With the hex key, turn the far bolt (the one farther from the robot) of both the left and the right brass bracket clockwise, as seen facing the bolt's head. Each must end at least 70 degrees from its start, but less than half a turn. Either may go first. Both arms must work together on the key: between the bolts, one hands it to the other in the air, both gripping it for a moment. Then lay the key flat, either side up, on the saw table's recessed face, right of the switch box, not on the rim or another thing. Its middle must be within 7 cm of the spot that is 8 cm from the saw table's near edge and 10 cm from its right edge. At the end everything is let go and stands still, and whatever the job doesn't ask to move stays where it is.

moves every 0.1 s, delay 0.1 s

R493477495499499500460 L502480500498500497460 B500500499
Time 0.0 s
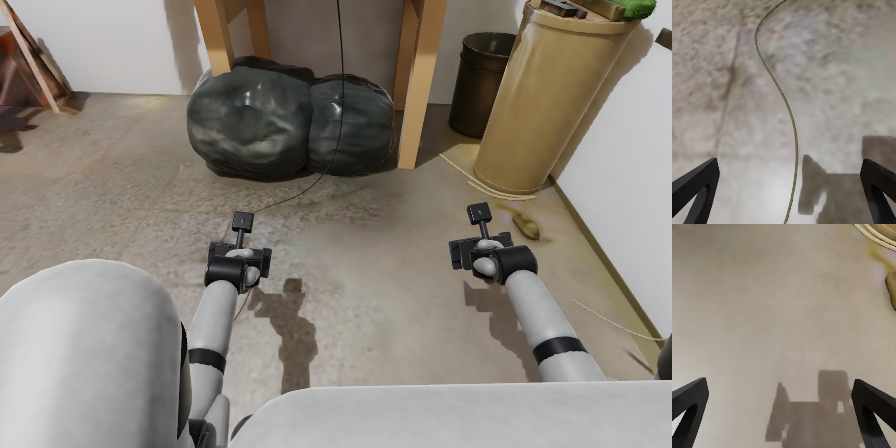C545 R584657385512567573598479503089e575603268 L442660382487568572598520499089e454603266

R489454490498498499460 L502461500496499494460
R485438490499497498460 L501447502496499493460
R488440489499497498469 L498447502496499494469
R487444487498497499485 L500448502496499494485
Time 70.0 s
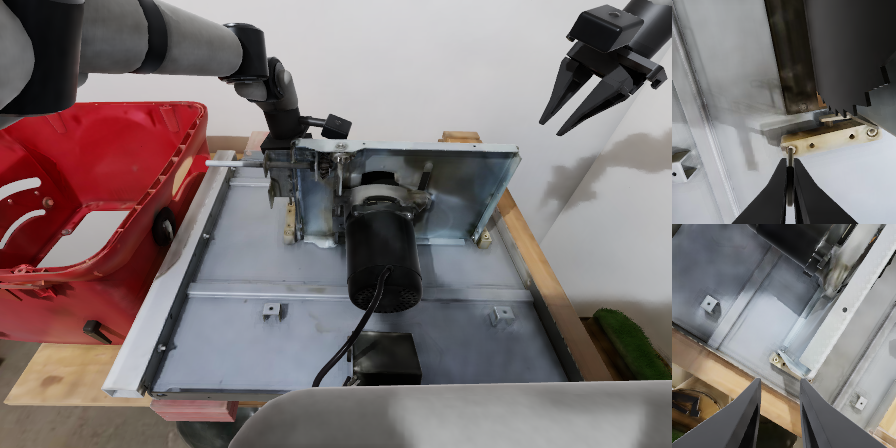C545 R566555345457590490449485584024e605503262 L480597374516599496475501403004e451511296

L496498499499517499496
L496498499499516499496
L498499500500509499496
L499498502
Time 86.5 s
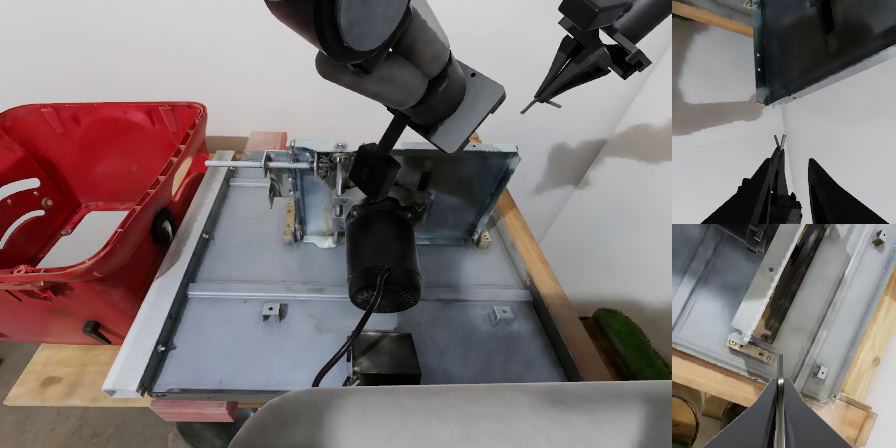C545 R567551360453588509462470588005e601502267 L531548335555563555439485578023e454476253

R511500533503507497497 L480503517497492497500
R510502535502509498497 L481501517498492497500
R509503533501509498497 L480501516498492498500
R504512530499509497497 L476504516496490498500
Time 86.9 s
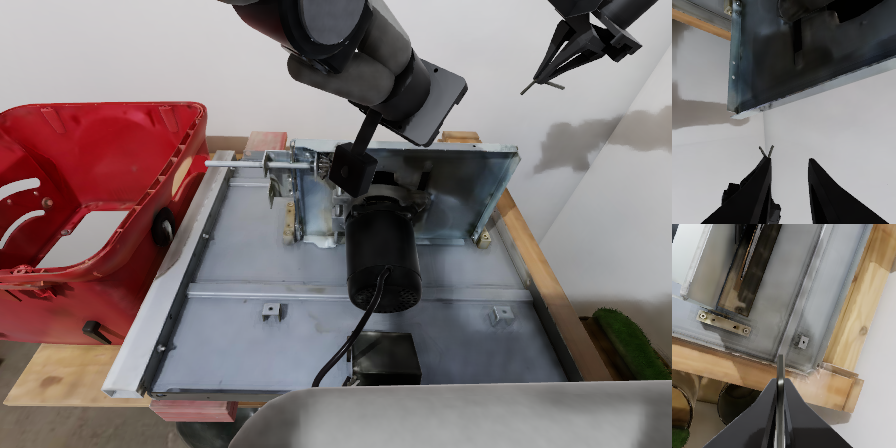C545 R572551374458589518471468590005e597504275 L524550340551564557431491572023e451478255

R500521529497510496497 L474503517496490497500
R497520521497508497497 L478502514497492498500
R493524511496506497497 L478501513498492498500
R493530506494507495497 L477500512497491498500
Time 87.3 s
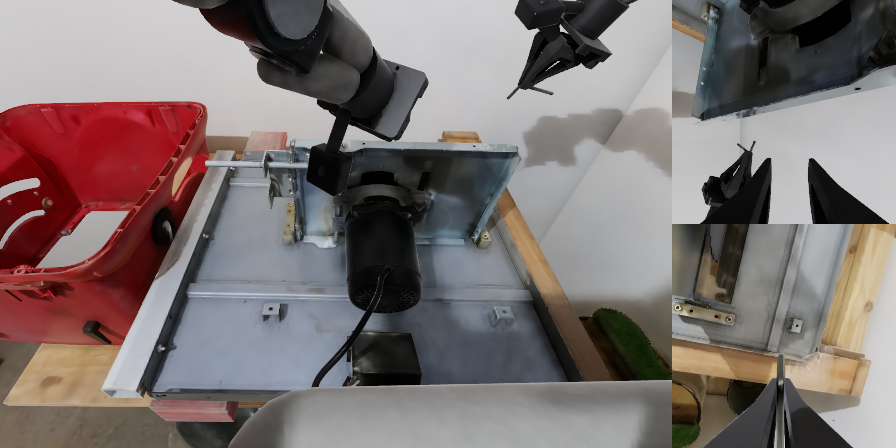C545 R573558383464592519480473594005e593507283 L516552345547566559424497564023e448479256

R494528504494506494497 L476501513497491498500
R491529499494504494497 L476500512498492498500
R493531494493505493497 L474501511497491497500
R494529492493504493497 L474500510497491498500
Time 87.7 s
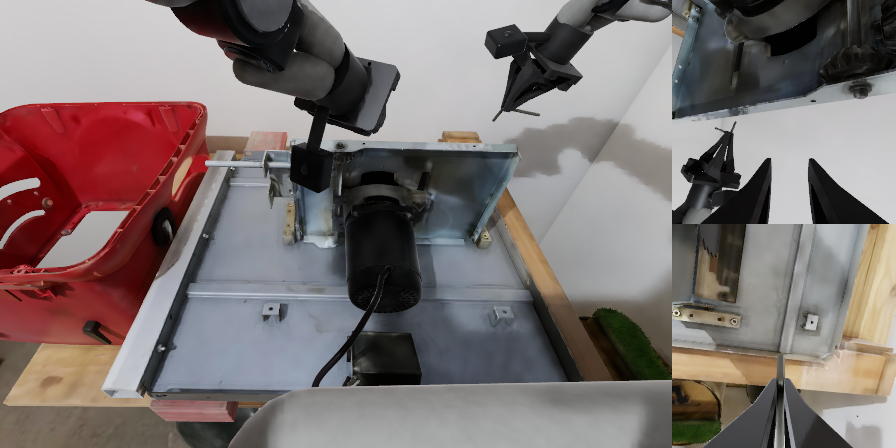C545 R571570383473596513487483598005e590509287 L508553348543567560417502556023e446480255

R492528492494503493497 L473500510498491498500
R494530490494503492497 L473501509497491498500e487505498
R497530489494503492497 L472502509497491498500e486506499
R499530491496503493497 L483499507499495498500
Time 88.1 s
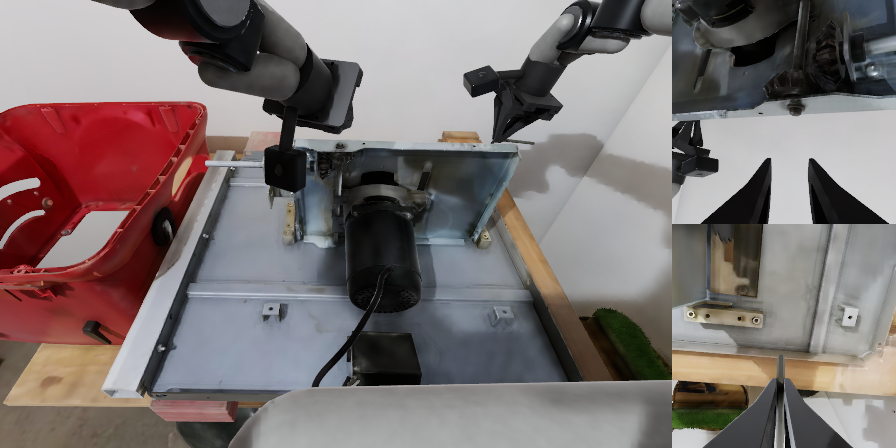C545 R570582379484599505492494599005e588510288 L497555351537570561412507546023e443482255

R501531491497503493497 L496495505
R502532490496502494497 L500495503
R500521494497501496497 L500495503
R498516498 L500495503
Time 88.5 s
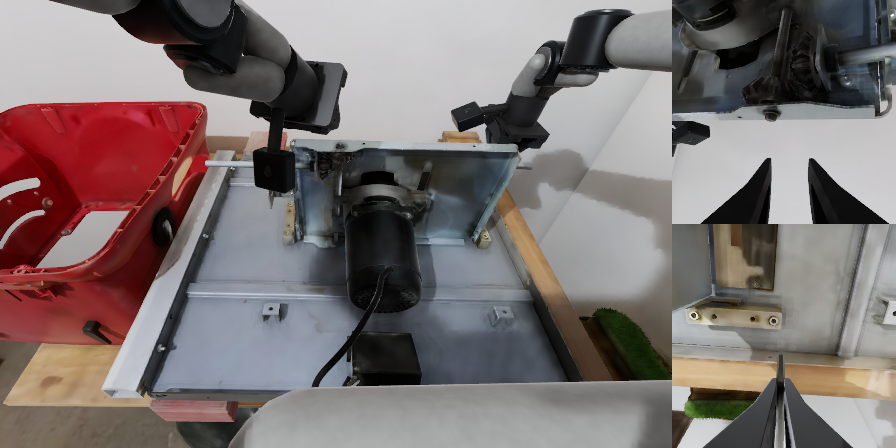C545 R571594375493600500495500600005e587513290 L495555351536570562410508544023e441483254

R499515500 L500495503
R500517499 L500496503
R501517497 L499497502
R501512499 L500498501
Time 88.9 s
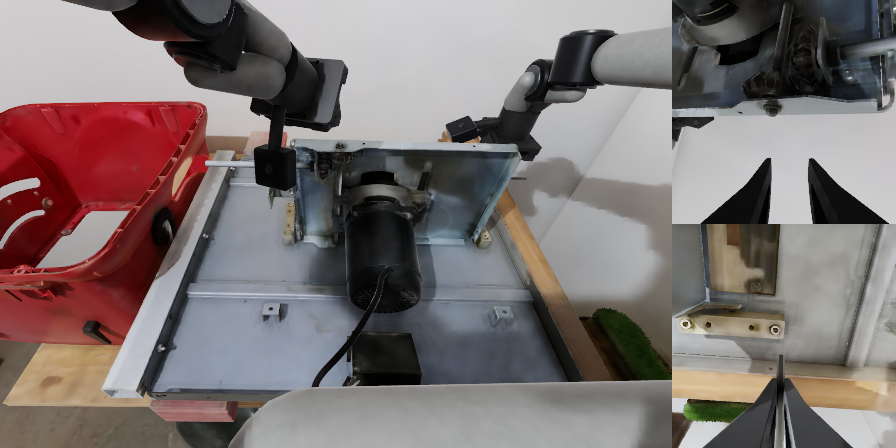C545 R570599375494600500495500600005e586515291 L495554352537569562410508544023e441483254

R501509500500501499497
R500508500
R500509500 Le495502501
R502509500 Le495502501
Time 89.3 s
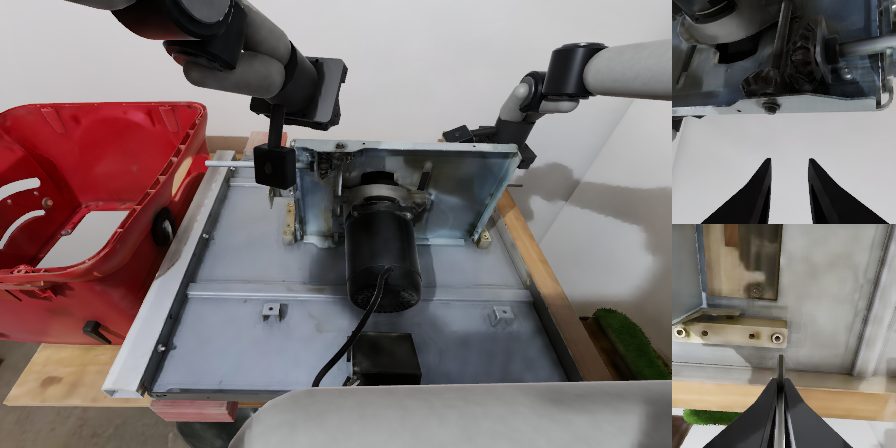C545 R570603374494600499495500600005e586517292 L495554352537569563410508543023e440483254

R502508500 L499501499
R502505500 L499502498
R502502500
R502500501
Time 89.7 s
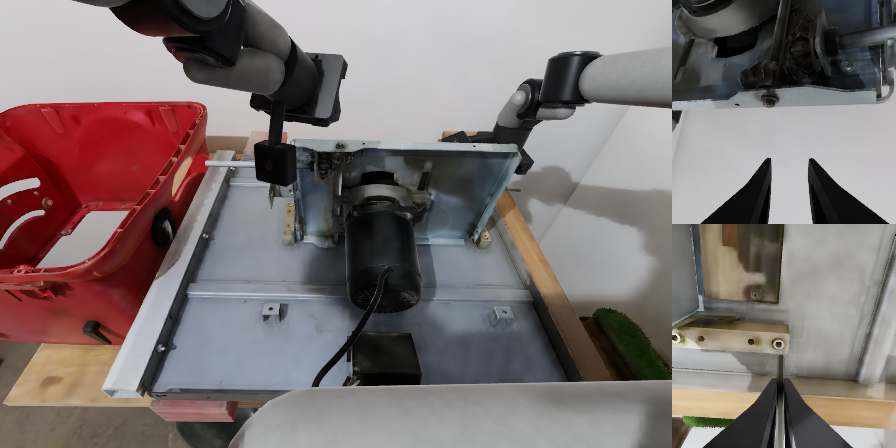C545 R569605374494600499495501600005e586518293 L495553353537569563410508543023e439483255

R502500501
R502500501
R502500501
hold
hold
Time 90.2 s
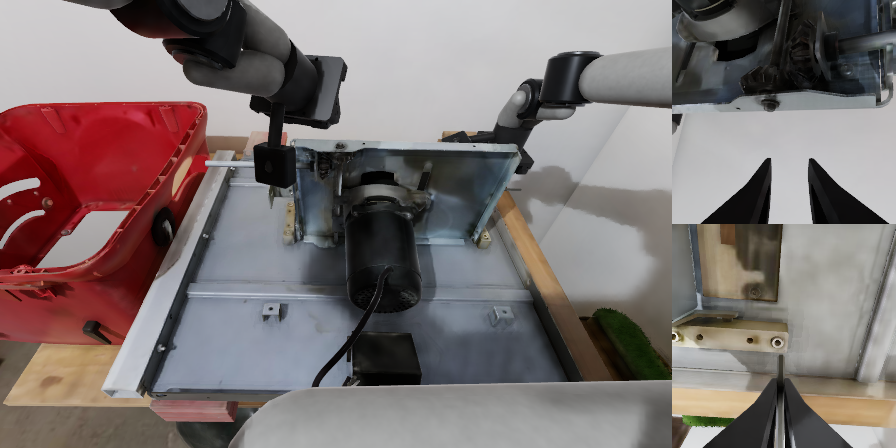C545 R570605374494600499496500600005e586518293 L495554352537569563410508543023e439484255

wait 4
R496501499
R493501499
R490502498
R489501499
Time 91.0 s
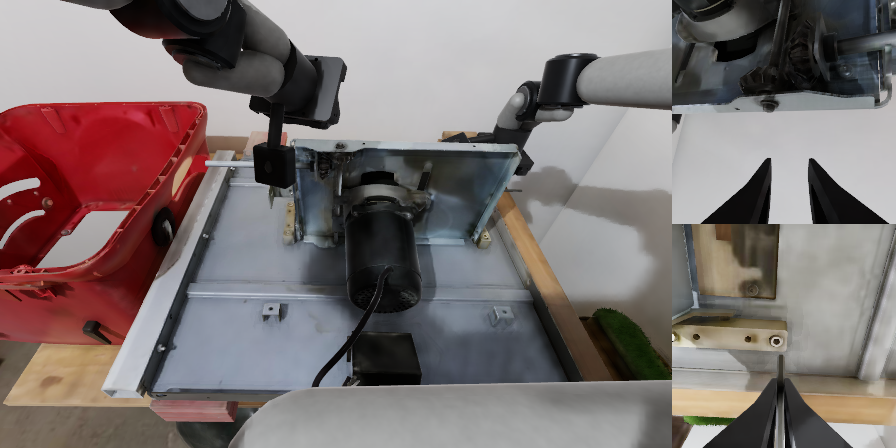C545 R570606375496600500497500600005e586518293 L495554352537569563410508543023e439484255

R493502498
R499503497
R501505495
R500503496
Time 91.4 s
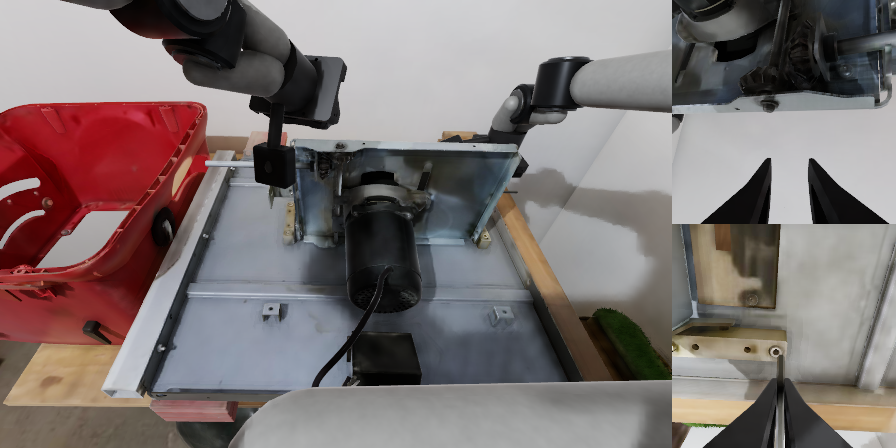C545 R568607374496600500496500600005e586518293 L495554352537569563410508543023e439484255

R500500498
R500498499
R500498499
R500498499
R500498499
R499498499
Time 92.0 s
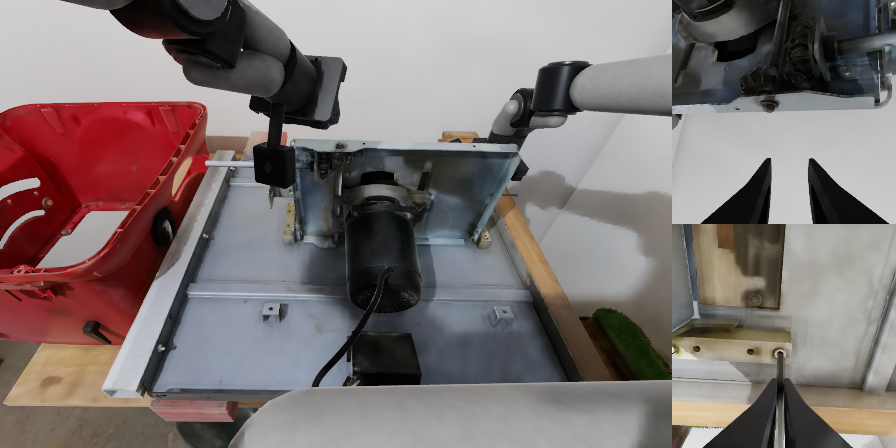C545 R569608374496600500496500600005e586519293 L495554352537569563410508543023e439484255

R498498499
R498499500
hold
hold
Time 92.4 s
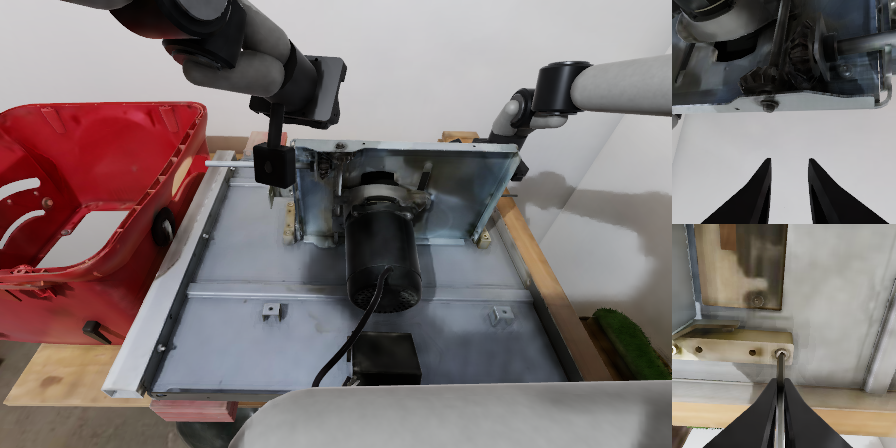C545 R569608373495600500496500600005e586519293 L495554352536569563410508543023e439484255

hold
hold
R500500500
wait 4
R501502500
R503504500
R503503500
R503500501
R502499501
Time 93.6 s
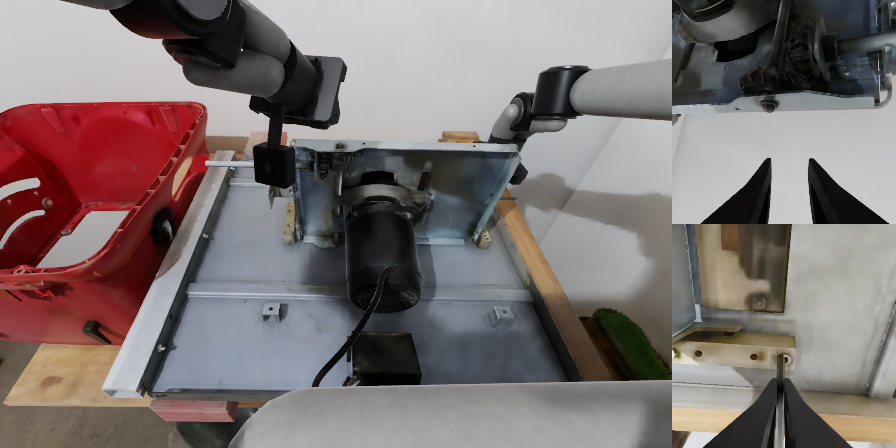C545 R569609373495600499496501600005e586519293 L495554352536569563410508543023e439484255

R502499501
R502499501
R502499501
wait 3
R501501501
R501503501
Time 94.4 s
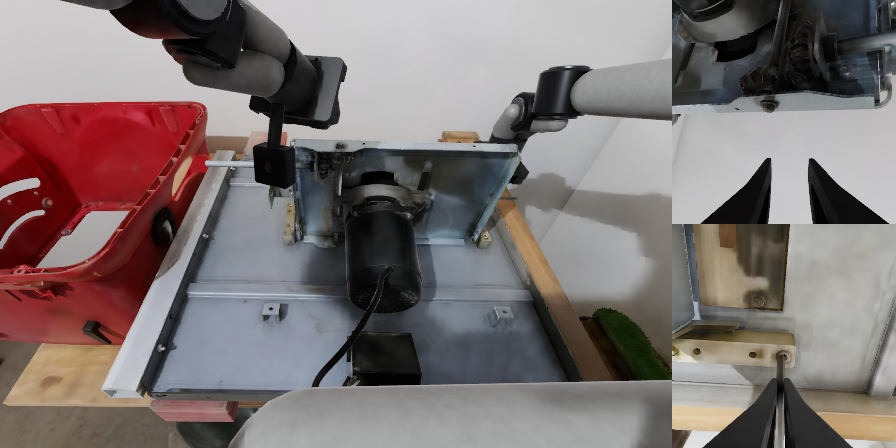C545 R569609373495600499496501600005e586519293 L495554352536569563410508543023e439484255

R501503501
R500502500
R499502499
R498502499
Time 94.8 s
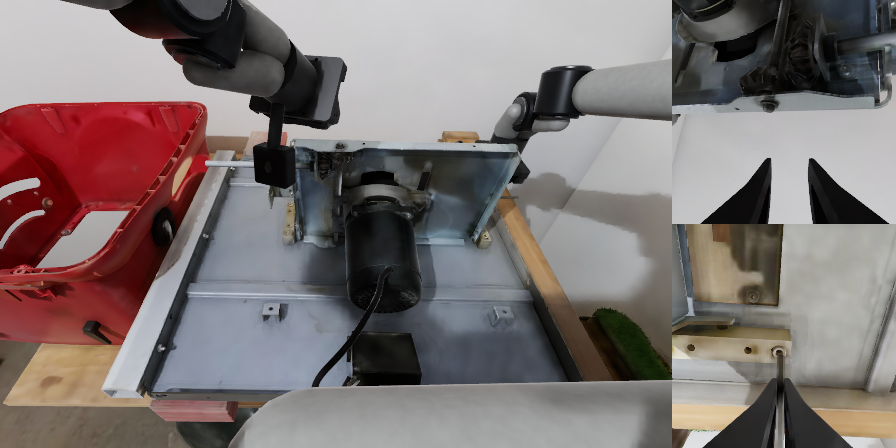C545 R570610374495600500497500600005e586520293 L495554352536569563410508543023e439484255

R498501499
R498502499
R498501499
R498501499
R499501498
R499501499
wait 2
R499501499
R498502498
R498503497
R499503497
R499503498
R499503497
R499503497
R499503497
R499503497
R499503497
R499502497
R499502497
R499503497
R499502497
R499503497
R499503497
R499501497
R499500498
R498499498
R498498498
R498498498
R498498498
R498498499
R498498498
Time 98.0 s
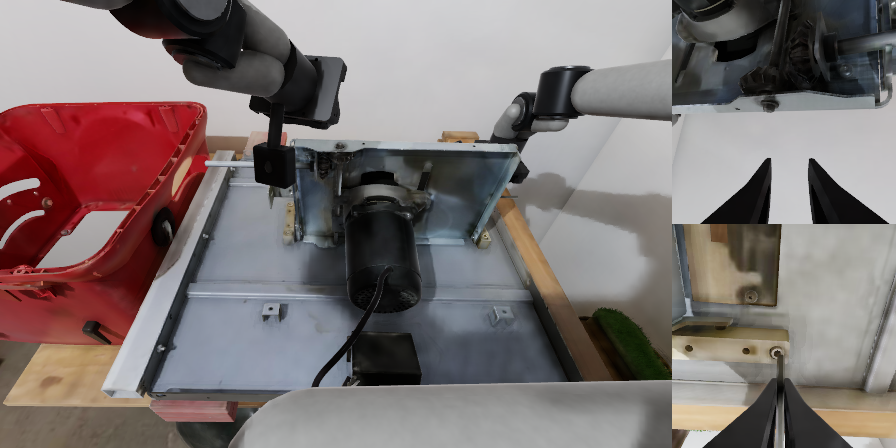C545 R570610374495600500496499600005e586520293 L495554352536569563410508543023e439484255

R499499499
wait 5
R500499499
R500499499
R500499498
R501499498
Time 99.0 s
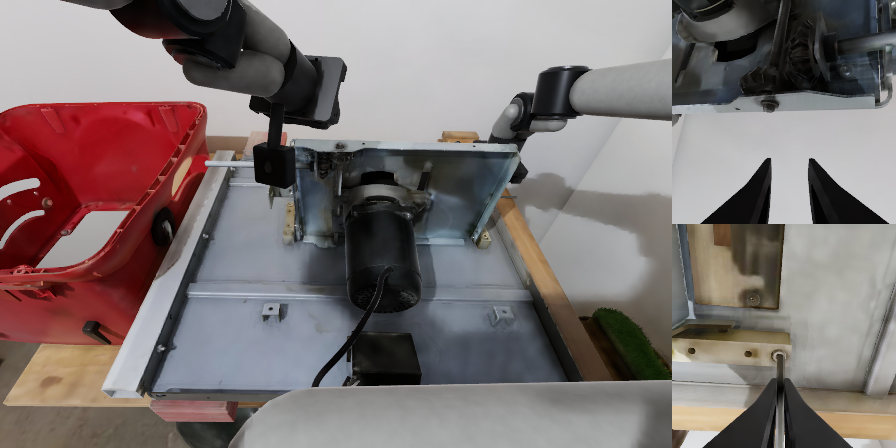C545 R569610374495600500496500600005e586520293 L495554352536569563410508543023e439484255

R501499499
hold
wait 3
R501499499
R502499499
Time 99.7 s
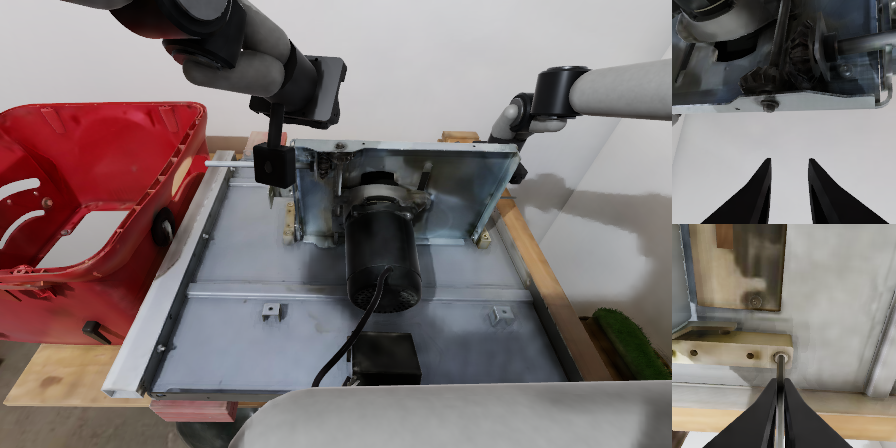C545 R569610374495600500496500600005e586519293 L495554352536569563410508543023e439484255

R503499499
R504499499
R504499499
R503499500
R503499500
R503499500
R503499500
R503499500
R502499500
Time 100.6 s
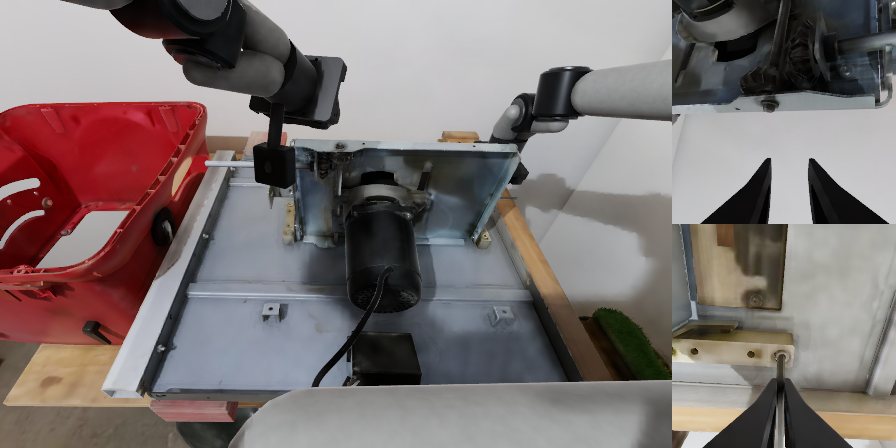C545 R569610373495600500496499600005e586519293 L495554352536569563410508543023e439484255

hold
R501501499
R501502499
R501502499
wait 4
R501503499
R500504499
R500504499
hold
hold
hold
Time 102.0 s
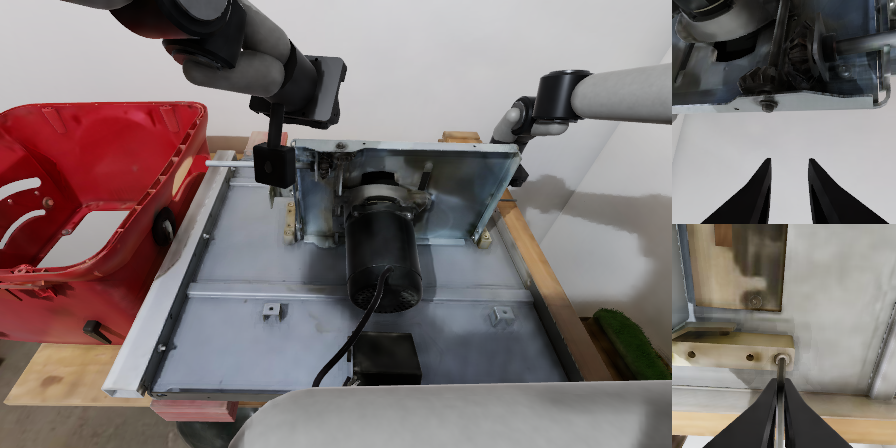C545 R569611373494600500496500600005e586520293 L495554352536569563410508543023e439484255

R499500499499507499496
R500499499498515499496
R501499499499519499496
R500498500499519499496
R501498500499519499496
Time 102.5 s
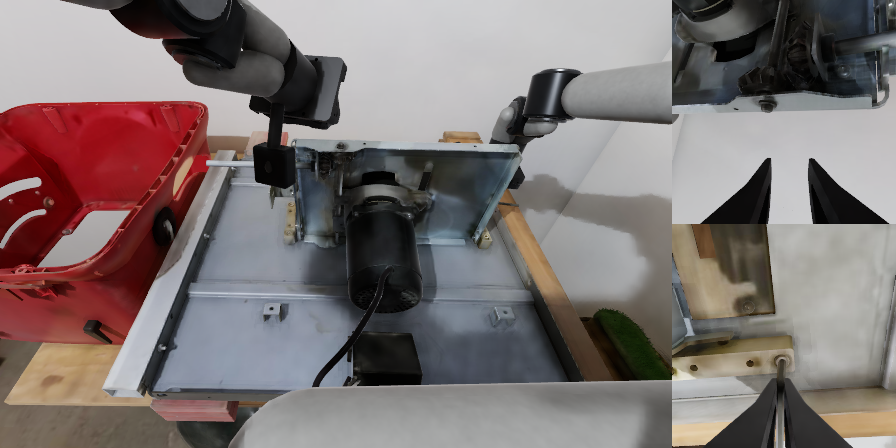C545 R569611373495600499515502599005e585520294 L495554352536569563410508543023e439484255

R499498500499519499496
R500498500499519500496
R500499500499519500496
R500499500499520500496
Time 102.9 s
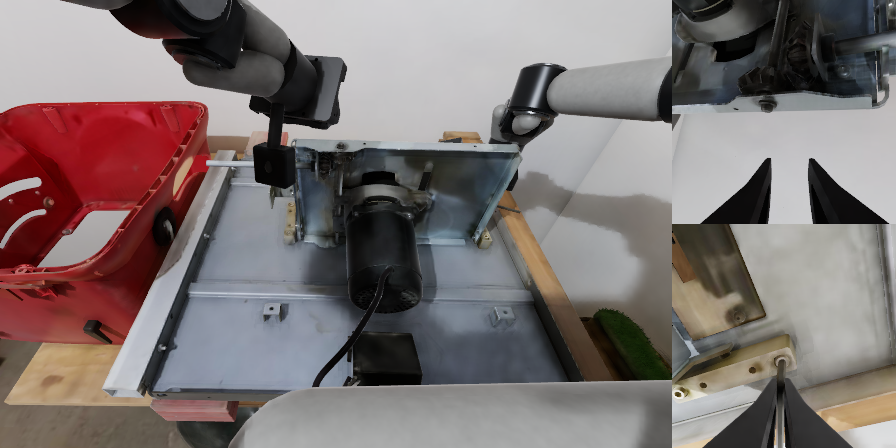C545 R569611373496600499540503592005e583521296 L495554352536569563410508543023e439484255

R500499500499520499496
R500499501499519499496
R500499500498519499496
R500499500499512499496
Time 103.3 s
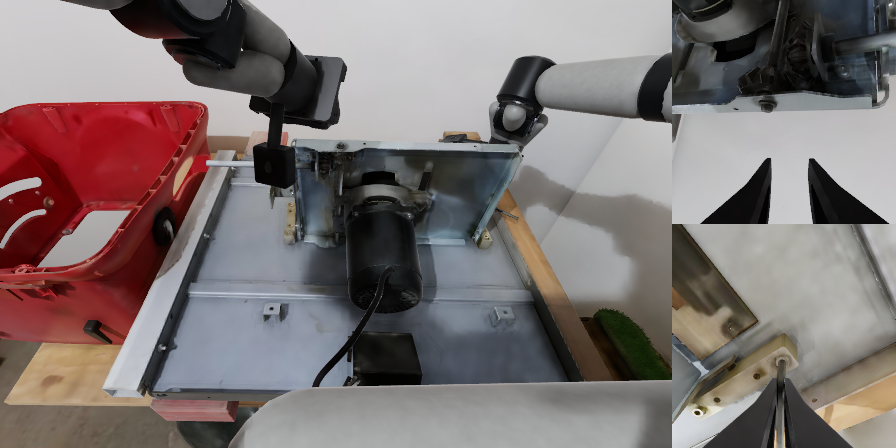C545 R569611372495600498563505577005e581523298 L495554352536569563410508543023e439484255

R501499500500504499496
hold
hold
hold
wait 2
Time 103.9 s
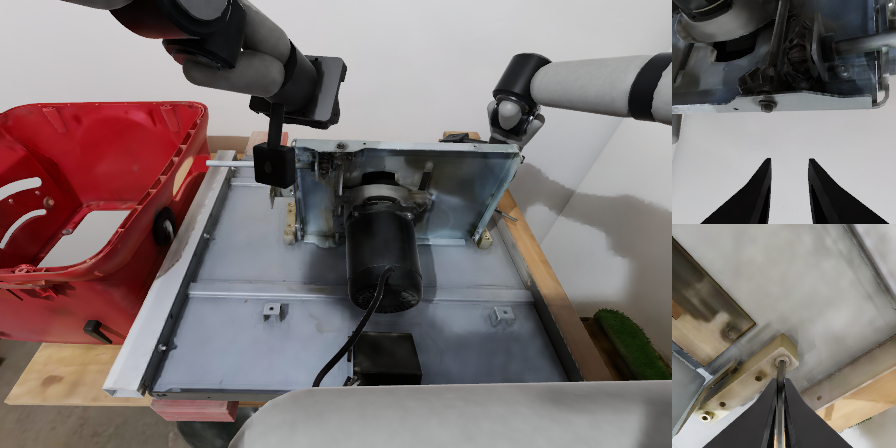C545 R569611372495600497568505573005e580524299 L495554352536569563410508543023e439484255

hold
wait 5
R501499500500508500496
R500498500500516500496
R500499500500519500496
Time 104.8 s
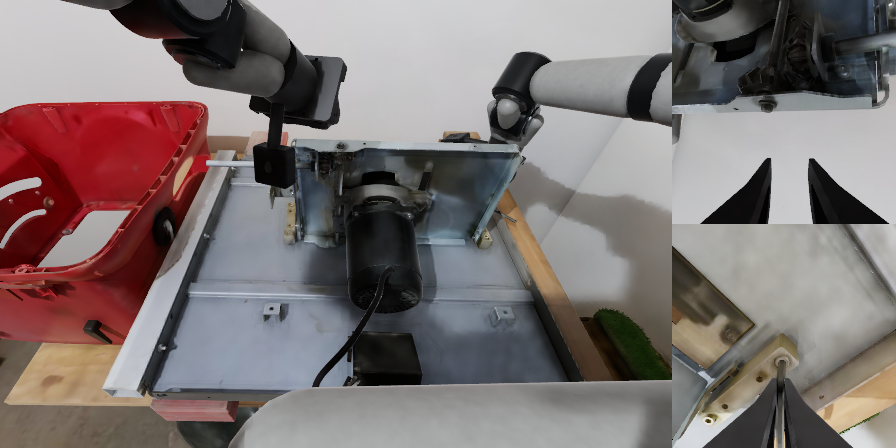C545 R569611372495600498571505570005e580524299 L495554352536569563410508543023e439484255

R500499500500518499496
R499499500500518499496
R499498500500518499496
R499499500500519500496
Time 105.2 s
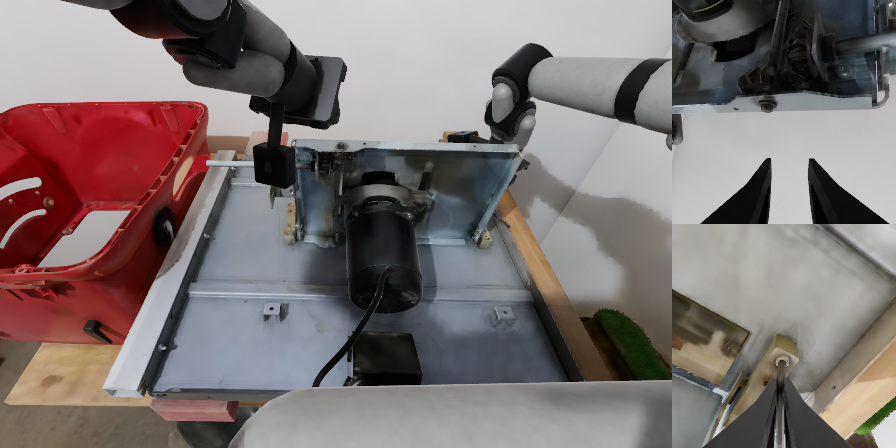C545 R568611372496600499589504546005e579528301 L495554352536569563410508543023e439484255

R499499500500519500496
R499498500500518500496e492498503
R499498500500518500496e488492503
R500498500500518499496
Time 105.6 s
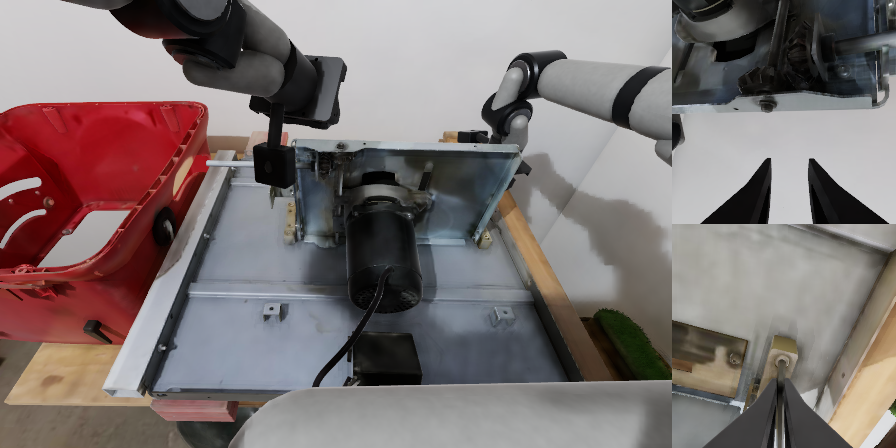C545 R568611372495600501598505521005e577530302 L495554352536569563410508543023e439484255

R499498500500518499496
R500498500500511499496
R500498500500503499496e493494501
R500498500
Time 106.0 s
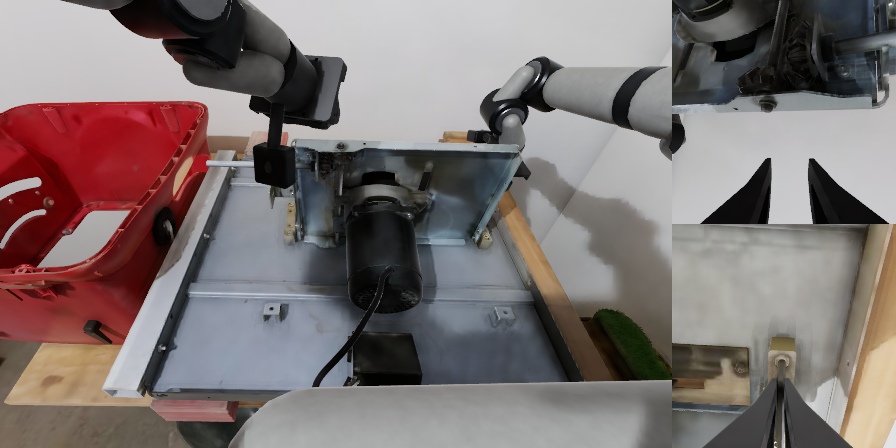C545 R568611372496600502600504501005e575529303 L495554352536569563410508543023e439484255

R501498501
R500498501
R500498500
R500498500
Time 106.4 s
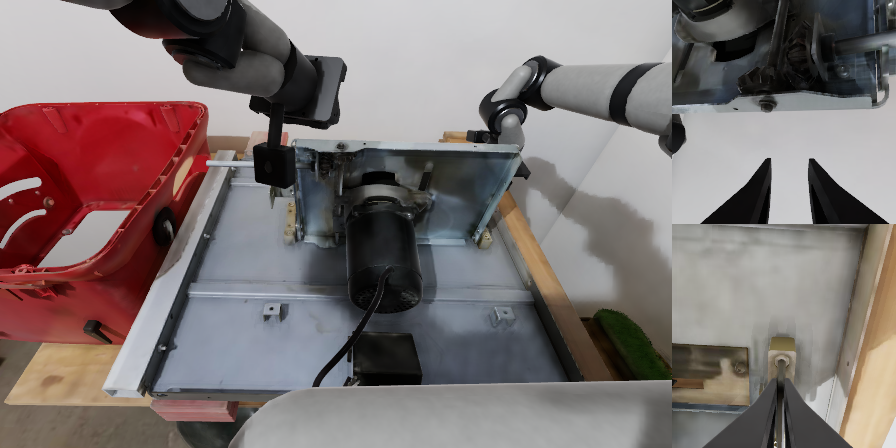C545 R568611372497600502600503501005e573528303 L495554352536569563410508543023e439484255

R500498500
R500498501
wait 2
R500498500
hold
R500497502
R501495503
R501492503
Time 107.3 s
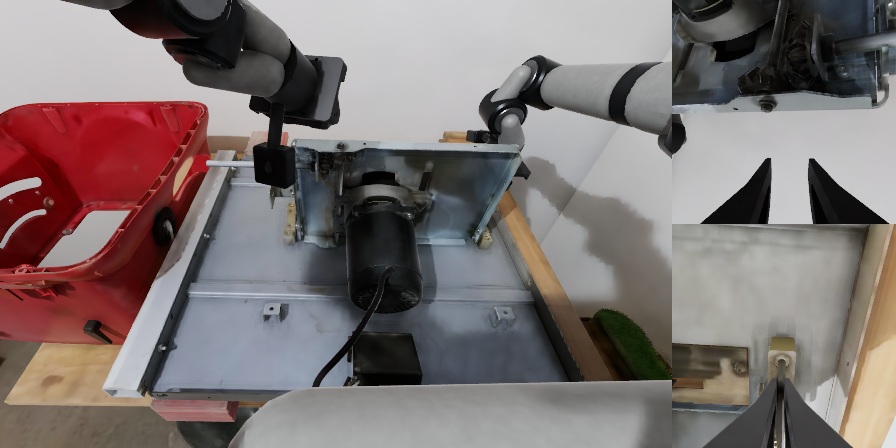C545 R568611372497600501600503502005e573528303 L495554352536569563410508543023e439484255

R501489504e488488501
R501485504e485485501
R501481505
R500482504
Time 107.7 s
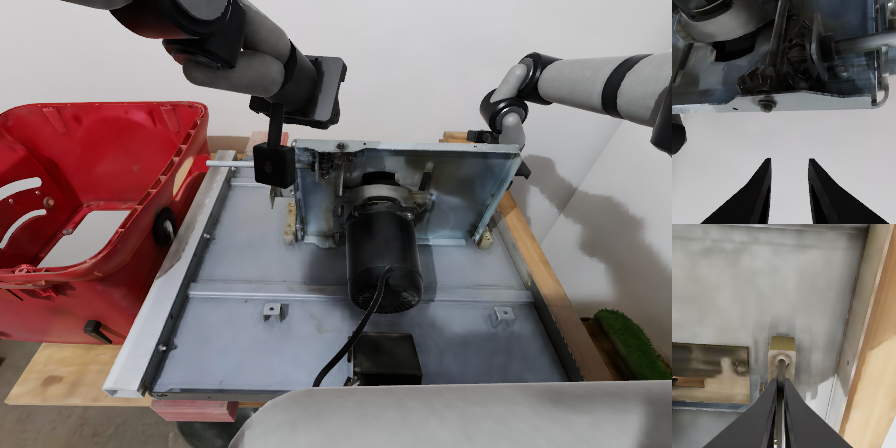C545 R568611372496600500600504501005e569527304 L495554352536569563410508543023e439484255

R501484504
R501492506
R499496504
R499496504
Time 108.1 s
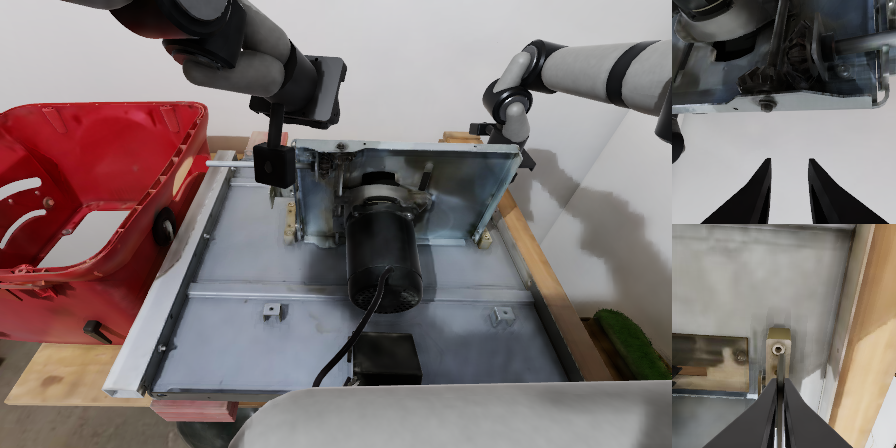C545 R569607372497600500600503502005e569525304 L495554352536569563410508543023e439484255

R499496505
R499496505
R498497503
R499498502
R499498501
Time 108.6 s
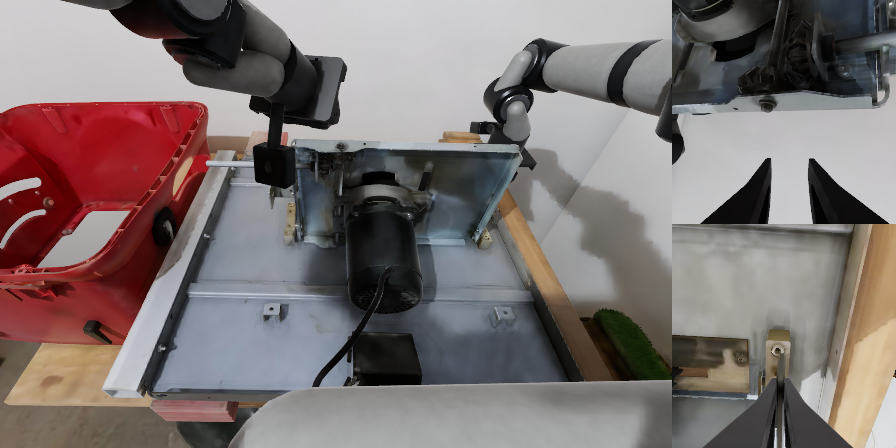C545 R569607372497600500600503502005e569525304 L495554352536569563410508543023e439484255

R500498501
R500498501
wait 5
R508489500501500500496
R516479500502500501496
R528477498506500505496
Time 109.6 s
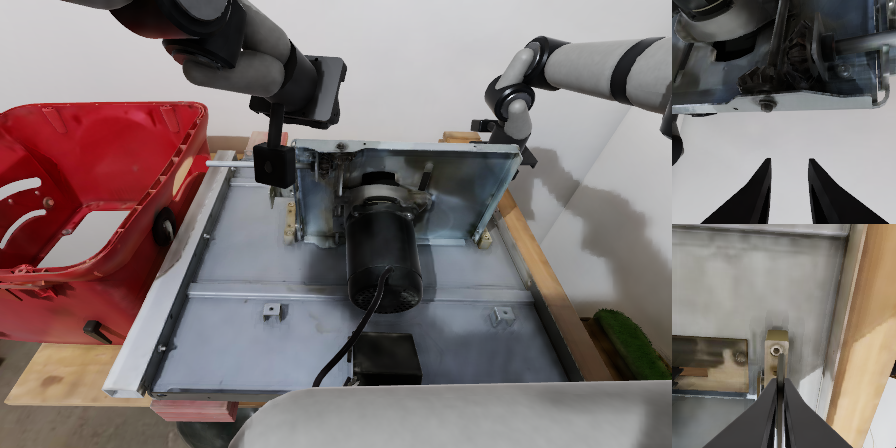C545 R569606372497600501600503502005e569524303 L495554352536569563410508543023e439484255

R535483494510499509496e539477474
R529492493507501507496e528483479
R523494485507501509496
R511496480510498514496
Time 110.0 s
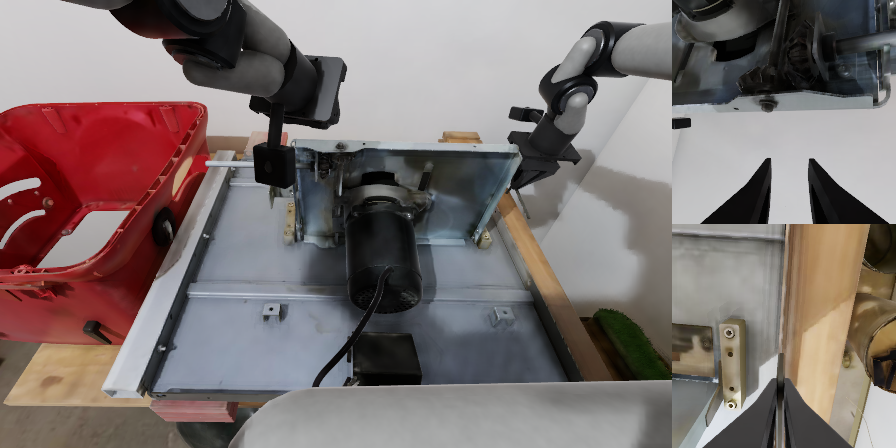C545 R582600371488598513599512503005e583516294 L495554352537569563410508543023e439484255

R510499467508498514496
R514500463506501511496
R502500465504500511496
R492500468503499510496
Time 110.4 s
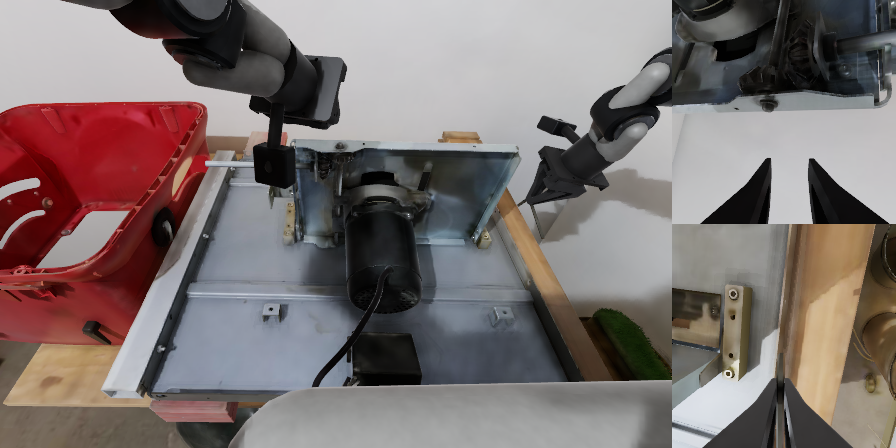C545 R584600359472593522596527508005e596511279 L495554352537569563410508543023e439484255

R489501466502499509496
R487501464501499509496
R493500475501499506496
R491499477501500505496
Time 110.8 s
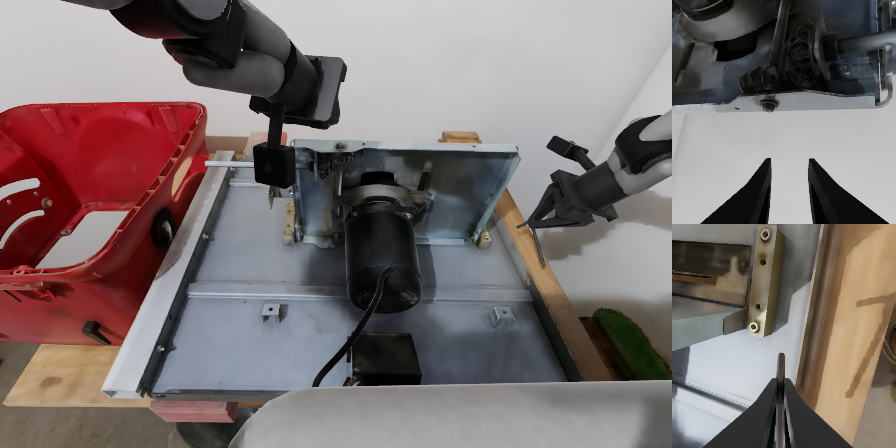C545 R580602346461589524592537511005e602508268 L495554352536569563410508543023e439484255

R484499473501499506496
R481501465499499507496
R489500476499500505496
R486497479500501505496
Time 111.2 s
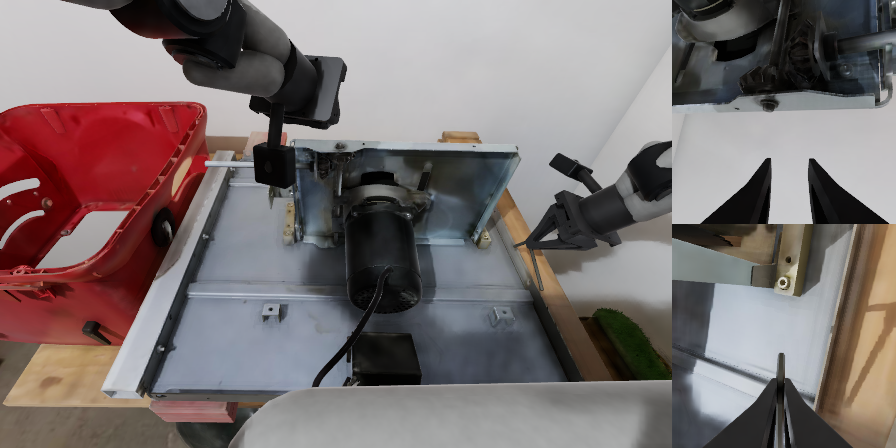C545 R575603335455586523589543512005e605507260 L495554352536569563410508543023e439484255

R480496476501500506496
R476498468500500506496
R487499477499501504496
R485496480500501504496
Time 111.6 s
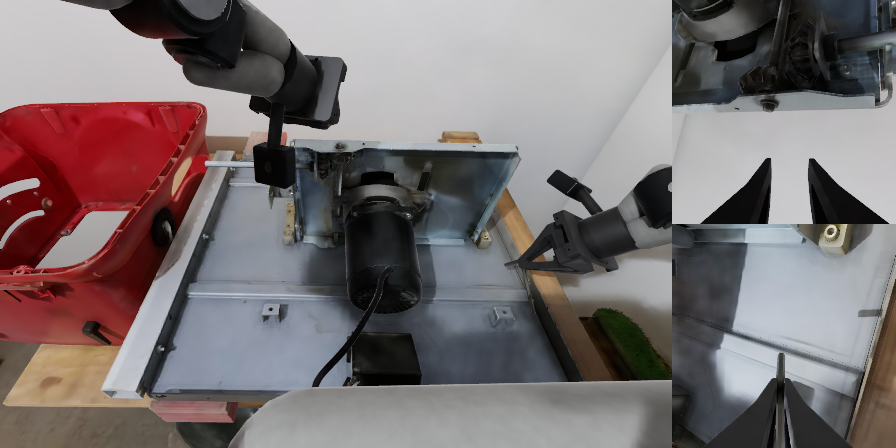C545 R567602325449583523586550512005e606505253 L495554352536569563410508543023e439484255

R479494478500501506496
R472495471500500507496
R483497481500501504496
R483502483500501504496
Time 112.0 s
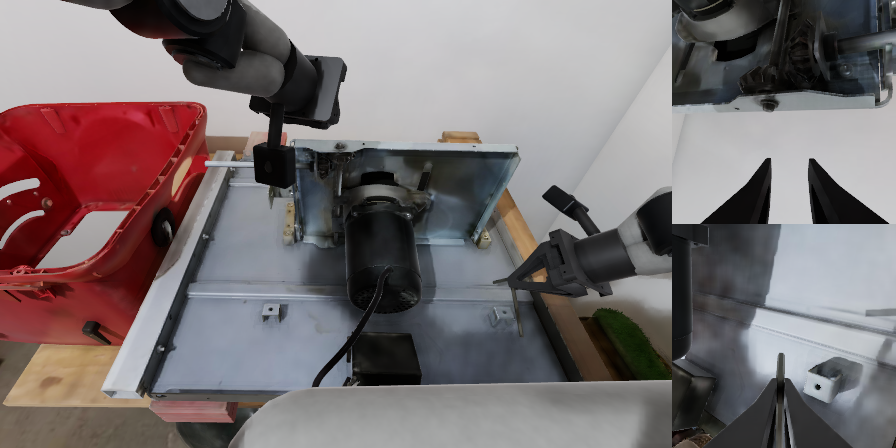C545 R560601317444579524582555512005e607505247 L495554352536569563410508543023e439484255

R479508481500502506496
R476511477499501506496
R487516486499501504496
R497519495
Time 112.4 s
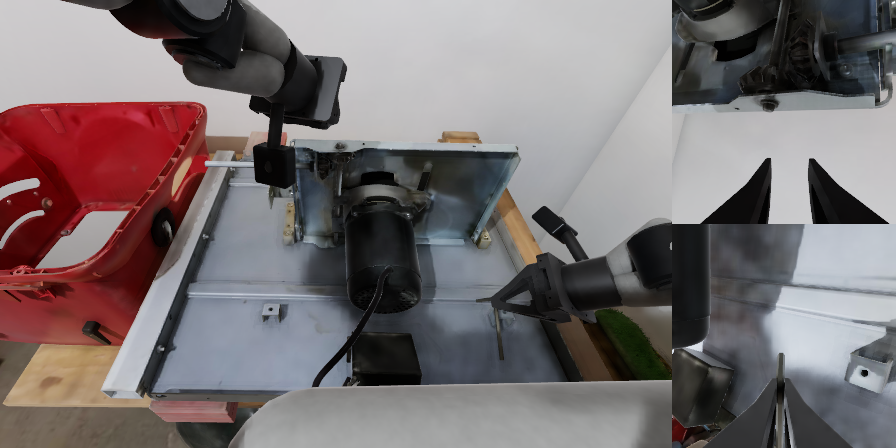C545 R552604310439575526579561511005e607506244 L495554352536569563410508543023e439484255

R499519497
R498517496
R498510497
R498508497
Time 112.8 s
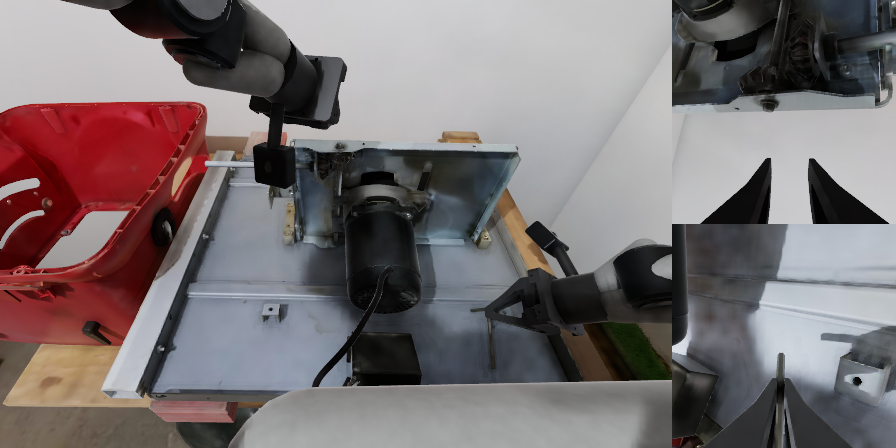C545 R551610310439574527579561510005e608508248 L495554352536569563410508543023e439484255

R499508498
R498509497e504507505
R498510497e504508504
R499506496
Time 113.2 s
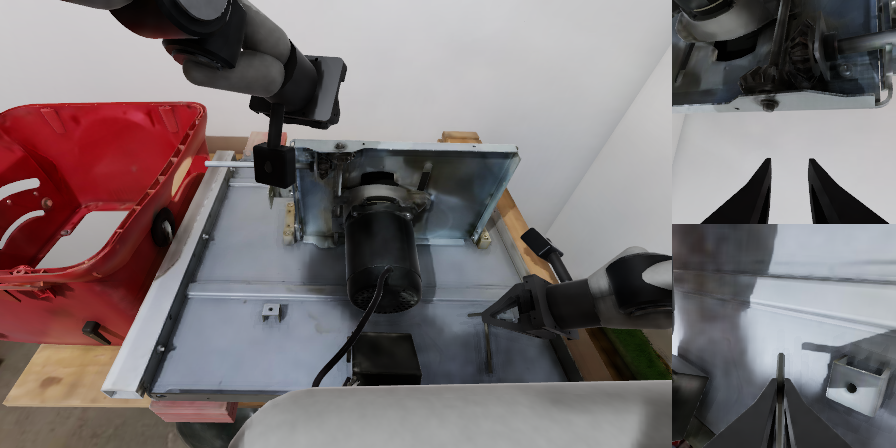C545 R551613310439574526579561511005e608509250 L495554352536569563410508543023e439484255

R499507495
R499507497
R499506497
R499504496
